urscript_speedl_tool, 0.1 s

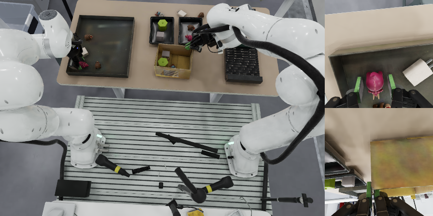R 138 896 667, -64 77 9, -14 0 -99, 4. L -437 963 605, -1 100 0, 11 0 99, 46. Camera 988, 0 94 34, 100 0 0

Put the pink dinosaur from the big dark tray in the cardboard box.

speedl(in_tool([0.000, 0.000, 0.000, 0.00, 0.00, 0.00]), a=5) # right
rq_move(255) # right
speedl(in_tool([0.000, 0.000, 0.000, 0.00, 0.00, 0.00]), a=5) # left
rq_move(215) # left
